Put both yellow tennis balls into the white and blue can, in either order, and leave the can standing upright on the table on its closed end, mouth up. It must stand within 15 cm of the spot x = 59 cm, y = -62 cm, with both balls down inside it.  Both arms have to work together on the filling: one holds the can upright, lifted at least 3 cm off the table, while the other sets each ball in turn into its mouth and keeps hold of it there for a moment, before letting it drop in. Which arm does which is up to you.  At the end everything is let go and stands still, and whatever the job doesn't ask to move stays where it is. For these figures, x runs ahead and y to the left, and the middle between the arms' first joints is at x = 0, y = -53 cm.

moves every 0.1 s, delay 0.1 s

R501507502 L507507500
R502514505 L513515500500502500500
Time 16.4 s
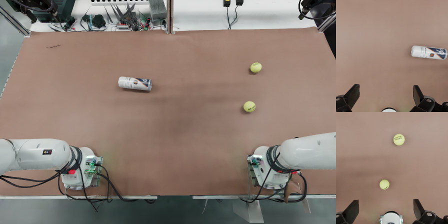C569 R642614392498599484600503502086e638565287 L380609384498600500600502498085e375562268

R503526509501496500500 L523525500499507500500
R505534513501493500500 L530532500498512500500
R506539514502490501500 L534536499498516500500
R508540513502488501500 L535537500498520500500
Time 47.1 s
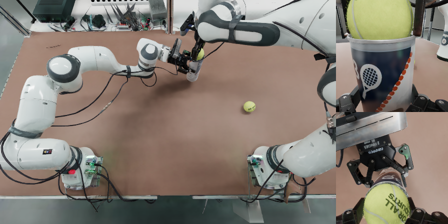C569 R538667396500600499548501588067e614576305 L542690393594526478477501403074e390638342

R501498498500500500519
R501498498500499500514
R501499497
R502499497
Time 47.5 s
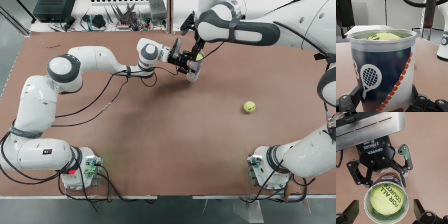C569 R537667396500600500548501588086e614576305 L542690393594526478477501403074e390638342

R502499497
R502499498
R502499498
R502499498
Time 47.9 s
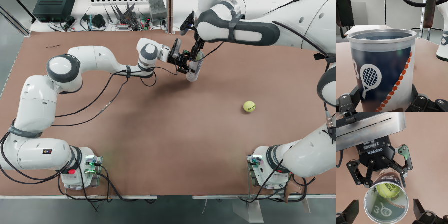C569 R537667396500600500548501588086e614576305 L542691393594526478477501403074e390638342

R502499498
R502499498
R509496493
R517493489
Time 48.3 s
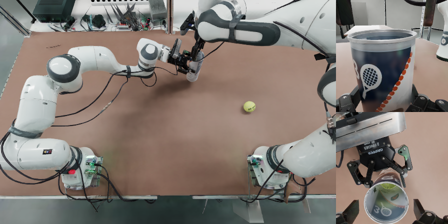C569 R537666396500600500548500588086e614575304 L542691393594526478477501403074e390638342

R529495483
R539498477
R544503474
R544508472
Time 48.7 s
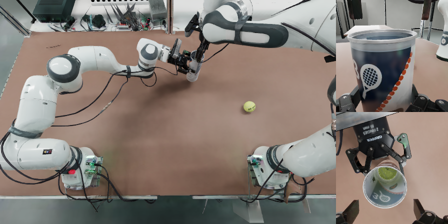C569 R547665392503600500547499588086e618572299 L542691393594526478477501403074e390638342

R542512471499501503500
R540514471500501503500
R539516472500501504500
R538516473500501504500
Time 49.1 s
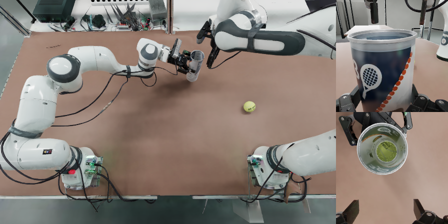C569 R560669384504600499547499588086e623567289 L542691393594526478477501403074e390638342

R538516473500502504500
R537516474500502504500
R536517475501501504500
R536517475501501504500
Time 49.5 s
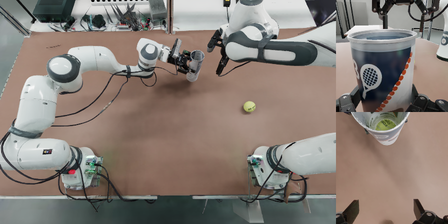C569 R573674377504600499547499588086e627564281 L542691393594526478477501403074e390638342

R536518476501501504500
R536518476501501504500
R535517477501501504500
R535517477501502504500
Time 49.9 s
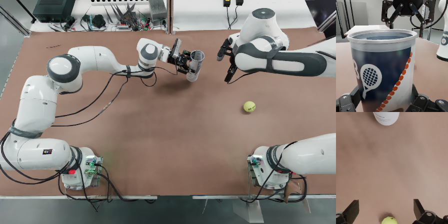C569 R585681370504600498547500588086e630563273 L542691393594526478477501403074e390638342

R535518477501502504500
R535518478502502504500
R534518479502501504500
R534519479502501504500
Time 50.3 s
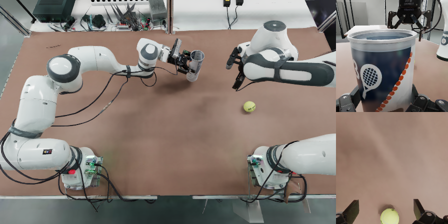C569 R596687363504600498547500588086e633562267 L542691393594526478477501403074e390638342

R534519479502501504500
R534519480502502504500
R534520480502502504500
R534520481502502504500
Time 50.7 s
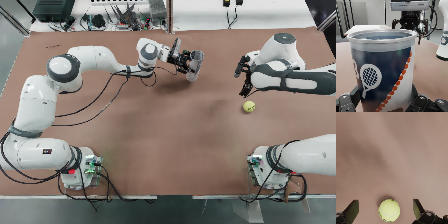C569 R607695356503600497547501588086e635562263 L542691393594526478477501403074e390638342

R534521482502502503500
R533521483503502503500
R531520485503501503500
R524514490503501502500
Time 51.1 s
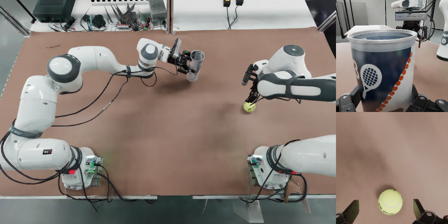C569 R618702350501600497547502588086e636562261 L542691393594526478477501403074e390638342

R520512493503501502500
R517509496503501501500
R516509497503501501500
R515507499
